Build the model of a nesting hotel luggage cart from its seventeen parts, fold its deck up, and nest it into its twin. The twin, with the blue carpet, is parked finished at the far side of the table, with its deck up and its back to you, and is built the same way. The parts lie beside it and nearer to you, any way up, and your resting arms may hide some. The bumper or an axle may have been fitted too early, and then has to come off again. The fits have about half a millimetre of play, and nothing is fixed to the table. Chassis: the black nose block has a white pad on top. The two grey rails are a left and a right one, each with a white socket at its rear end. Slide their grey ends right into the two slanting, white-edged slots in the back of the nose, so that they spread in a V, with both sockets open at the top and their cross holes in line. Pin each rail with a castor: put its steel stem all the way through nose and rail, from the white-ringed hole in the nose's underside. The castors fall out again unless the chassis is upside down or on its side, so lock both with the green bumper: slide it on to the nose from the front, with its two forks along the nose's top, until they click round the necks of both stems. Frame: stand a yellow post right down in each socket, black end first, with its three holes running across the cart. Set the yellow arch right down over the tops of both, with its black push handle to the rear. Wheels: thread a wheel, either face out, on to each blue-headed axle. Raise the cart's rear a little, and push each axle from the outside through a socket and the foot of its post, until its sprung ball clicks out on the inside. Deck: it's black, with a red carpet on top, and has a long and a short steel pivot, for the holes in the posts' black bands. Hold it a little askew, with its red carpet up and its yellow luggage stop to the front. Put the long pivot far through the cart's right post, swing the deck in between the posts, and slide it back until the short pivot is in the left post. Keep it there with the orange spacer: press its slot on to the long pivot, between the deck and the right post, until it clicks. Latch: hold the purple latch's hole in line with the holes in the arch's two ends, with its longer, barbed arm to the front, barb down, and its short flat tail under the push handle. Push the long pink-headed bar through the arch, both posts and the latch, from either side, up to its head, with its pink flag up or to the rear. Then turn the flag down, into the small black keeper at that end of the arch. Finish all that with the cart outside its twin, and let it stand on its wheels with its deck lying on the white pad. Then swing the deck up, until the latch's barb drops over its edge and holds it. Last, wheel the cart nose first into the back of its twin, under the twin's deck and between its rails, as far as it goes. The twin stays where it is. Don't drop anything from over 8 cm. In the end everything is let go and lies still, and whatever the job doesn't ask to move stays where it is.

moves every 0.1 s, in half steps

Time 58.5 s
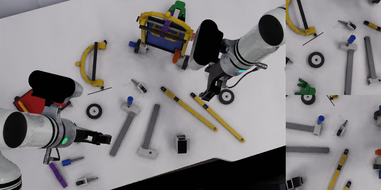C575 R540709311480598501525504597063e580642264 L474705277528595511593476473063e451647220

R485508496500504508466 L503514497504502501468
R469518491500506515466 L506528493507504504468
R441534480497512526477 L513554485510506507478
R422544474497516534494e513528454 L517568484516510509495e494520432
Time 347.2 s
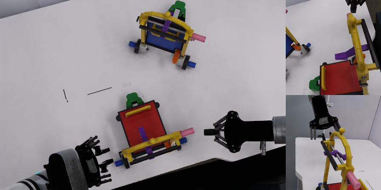C575 R536698279410543504501493600000e625638231 L483695265552574543529532410021e410615191

R509532511414536487500 L498426485571516520500e512472373
R510530509416538487500 L527456464561518496500
R511532513417540485500 L548482453550522477500
R509532511417544483500 L539494465540518474500e481486576
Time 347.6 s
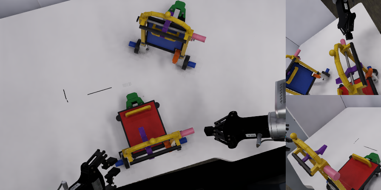C575 R537705280415553499532553579000e626635238 L488688259560553561522562425021e409610183

R509532513420546482500 L543490471540520476500e500526552
R506530514423548485500e493496531 L546496484526516482500
R503532519425550485500e488502530 L544502506515508490500
R494536523428554488500 L534508520505502495500
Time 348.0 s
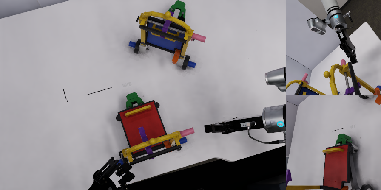C575 R538712283420560497559578520000e625634244 L496689257569536562522571433021e410616189

R483538531434556490500 L528512520
R475540539438560497500 L515506514e513522485
R467540543444562501500 L505502504e509514475
R463542544443564505500 L499504498
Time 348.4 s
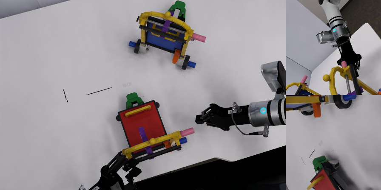C575 R534720291422562505555572457000e620637248 L499690259570536562522571433021e412619187

R461540545446564508500
R461542545445564512500e446536500
R461540543444562514500
R463536535450556515500 Le505506483
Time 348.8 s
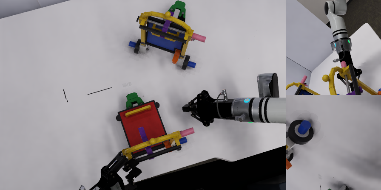C575 R527728300422560517519548414000e610643249 L499690260570536562523571433021e412620187

R464530532458548515500 Le507506481
R466526519470534512500
R462520508479522509500
R461516498488510505500
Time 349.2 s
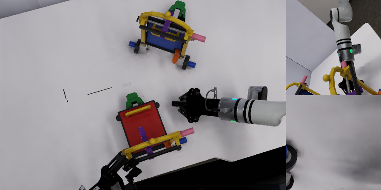C575 R521734304422558522496530405000e601647250 L499690259570536562523571434021e413620185

R463512492
R477504494
R492500498
hold
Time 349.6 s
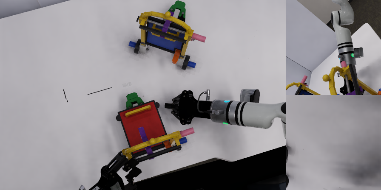C575 R517735303422558522495529405000e598648251 L499690260570536562523571434021e413621185

hold
hold
L510504509
L519510516
L522508519502500501494
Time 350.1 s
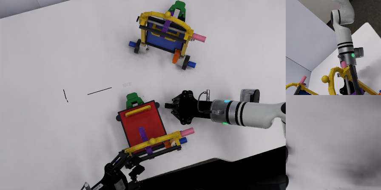C575 R517735303422558522495529405000e598648251 L501691261570536562523571434020e414623186

L520508518502500501494
L511504511500500500495
L505500505
L501498502500500500484
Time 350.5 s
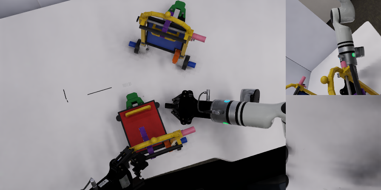C575 R517735303422558522495529405000e598648251 L503692263569536562523571434012e415625187

L502498501502500501485
L502498501502500501492
L500498500500500500492
L500498500500500500492
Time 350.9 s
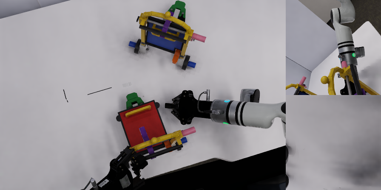C575 R517735303422558522495529405000e598648251 L503692263569536563522572434009e416625186

hold
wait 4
R488500497
R477502492499500502500
R466500487
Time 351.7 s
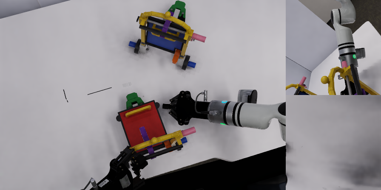C575 R515735302421558522495530405000e597648250 L503692263569536563522572434009e415625186

R464500486
R468500489
R472498490
R483498493
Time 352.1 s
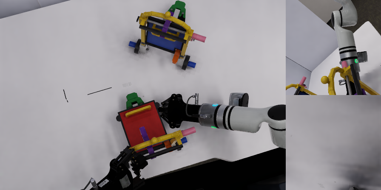C575 R509735300421558522495529405000e594649250 L503692263569536563522572434009e415625186

R493498496
hold
hold
R498498499502492499500
R498496501507484498500
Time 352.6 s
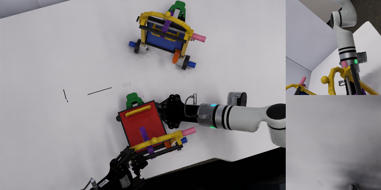C575 R509734300421558520499531405000e594648251 L503692263569536563522572434009e415625186

R498490506512478495500
R498486506514476495500
R498482506516474496500
R498480506516474496500
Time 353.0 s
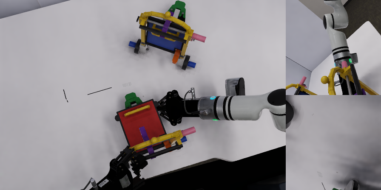C575 R508732301420558511516540410000e593646257 L503692263569536563522572434009e415625186

R499478504516472496500
R501476504516474496500
R501476502516474496500
R500476500516472496500
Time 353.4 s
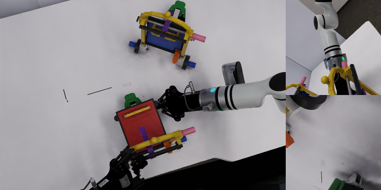C575 R509727301420560503534548419000e594642262 L503692263569536563523572434009e415625186

R498474499515472498500
R501474498515474498500
R503474497515474498500
R502474494516472500500
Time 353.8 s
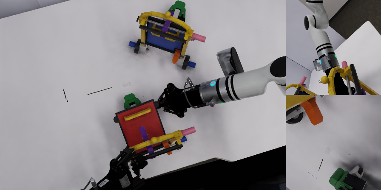C575 R509722300421561494549556433000e594639267 L503692263569536563522572434009e415625186

R502474494516472500500
R502474492515474500500
R503474490515472500500
R503474488515472500500
